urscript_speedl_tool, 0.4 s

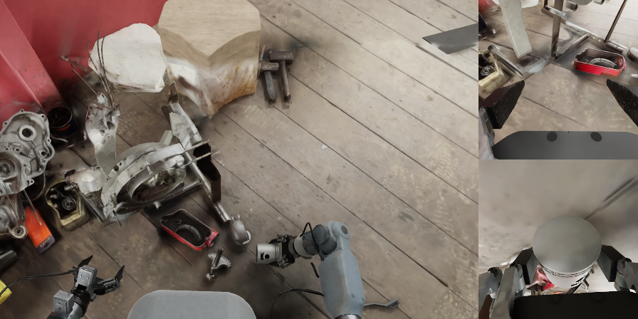R 135 1453 347, -57 82 2, -2 1 -100, 66. L -364 1271 282, 24 56 79, 96 -1 -28, 101. Camera 1500, 2 90 44, 100 -2 0

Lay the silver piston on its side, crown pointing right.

speedl(in_tool([0.015, 0.001, 0.018, 0.00, 0.00, 0.00]), a=5) # right
rq_move(191) # right
speedl(in_tool([0.000, 0.000, 0.000, 0.00, 0.00, 0.00]), a=5) # left
rq_move(0) # left
